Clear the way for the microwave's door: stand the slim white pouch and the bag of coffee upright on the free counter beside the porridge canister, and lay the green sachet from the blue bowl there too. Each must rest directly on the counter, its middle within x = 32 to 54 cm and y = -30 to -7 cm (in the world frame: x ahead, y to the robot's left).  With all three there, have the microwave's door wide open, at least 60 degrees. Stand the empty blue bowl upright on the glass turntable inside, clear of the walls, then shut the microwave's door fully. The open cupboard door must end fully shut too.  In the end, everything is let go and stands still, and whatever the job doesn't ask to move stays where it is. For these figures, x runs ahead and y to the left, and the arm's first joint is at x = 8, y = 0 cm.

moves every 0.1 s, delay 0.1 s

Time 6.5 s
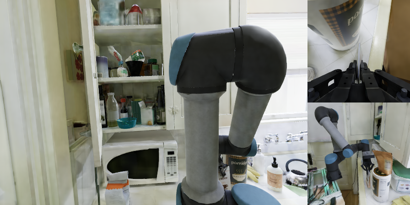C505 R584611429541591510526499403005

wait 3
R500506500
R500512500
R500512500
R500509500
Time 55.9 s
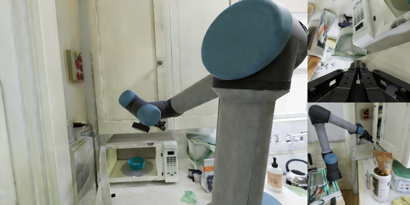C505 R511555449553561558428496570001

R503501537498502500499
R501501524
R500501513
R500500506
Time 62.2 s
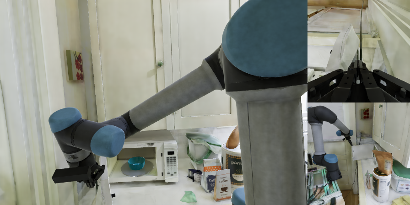C505 R442587380500590543400504493001

R579504537502512493499
R587502543503514492499
R589501551504515491499
R590501557504515491499
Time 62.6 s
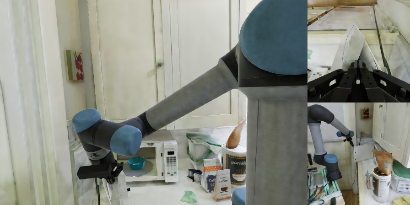C505 R461587389509589544400509502001

R586501565505514492499
R583501571505512493499
R576501577506509496499
R570500582507507498499
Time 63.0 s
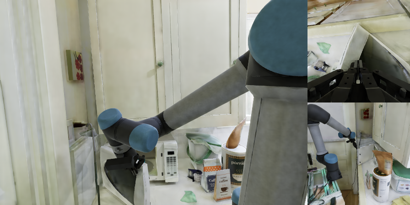C505 R482588404520587546402515514001

R562500587508505500499
R556500591508504500499
R548500591508504501499
R541500590508503501499
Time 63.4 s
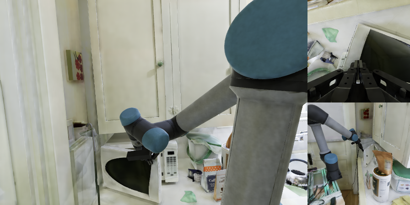C505 R496587425522584550403514519001

R532501583507503501499
R525501577506503501499
R517501565505502501499
R512500556504502501499
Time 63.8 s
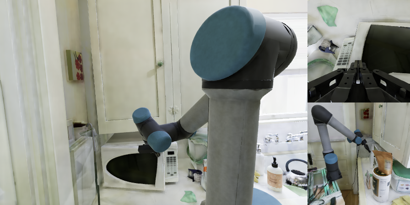C505 R504587444523581554403512522001

R508500539503501501499
R505500526
R503500515
R501500508
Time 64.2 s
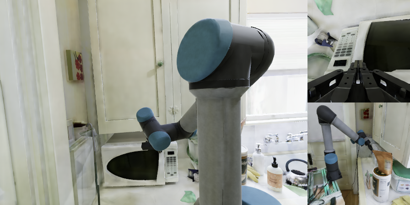C505 R506587453523580556403511523001

R501500505
R500500503
R500500503
hold
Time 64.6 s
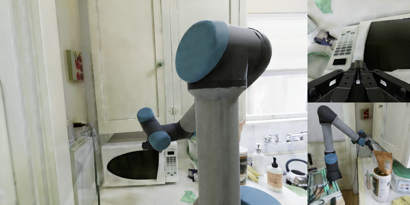C505 R506587454522580556403511523001

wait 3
R500500498
R500500498
hold
R500500499
hold
R500500500
hold
R500500501
hold
R500500502
R500500503
R500500503
R500500504
R500500504
R500500504
R500500504
R500500504
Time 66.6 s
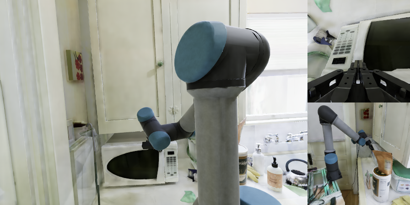C505 R506587455522580556403511523001

R500500504
R500500504
R500500503
R500500502
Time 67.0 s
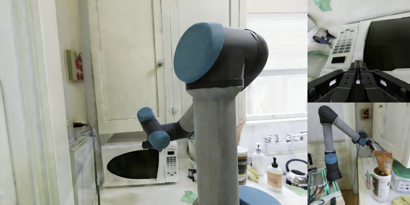C505 R506587456522580556403511523001

R500500502
hold
R499500502
R500500500
hold
R500500499
R500499498
R500499497
R500498496
R500498496
R500498496
R500499496
R501495480
R503492465
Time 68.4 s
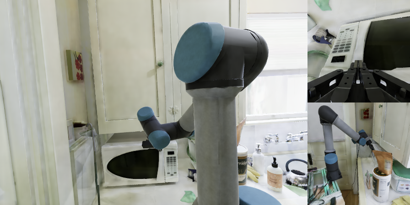C505 R506587456522580556403511523001

R508483446500500500536
R512476432500500500536
R515472428500500500540
R517470429500500500540
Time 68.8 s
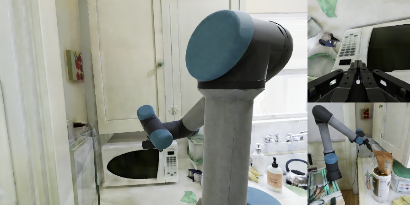C505 R507582443522580556403510523011

R516475440500500500540
R514479451500500500540
R510487466500500499540
R506492479500500499540
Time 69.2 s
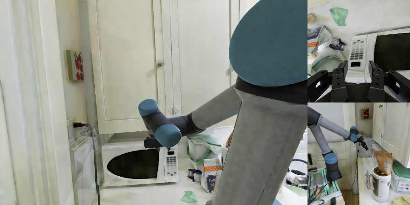C505 R510576430522579557403510523044

R504497488500500499538
R502499494499500500526
R501501497499500500512
R501501498499500500505
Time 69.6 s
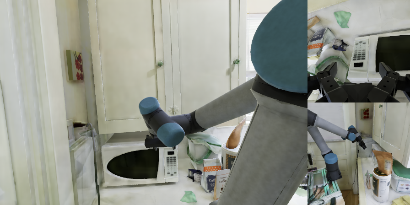C505 R511574426522579556403511523084

hold
hold
hold
hold
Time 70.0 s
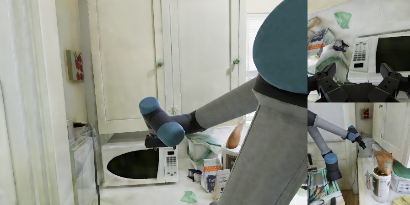C505 R511575426522580556403511523085

hold
hold
hold
hold
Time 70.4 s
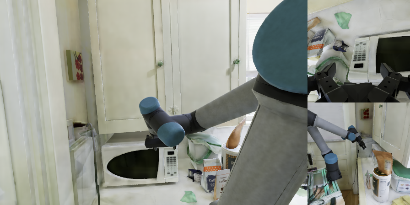C505 R511575426522580556403511523085

hold
hold
hold
hold
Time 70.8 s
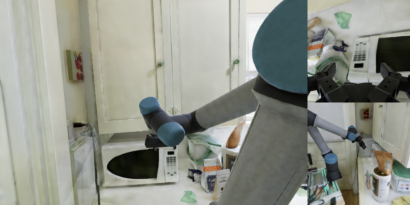C505 R511575426522580556403511523085

hold
hold
hold
hold
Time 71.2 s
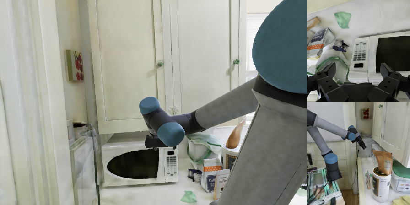C505 R511575426522580556403511523085

done
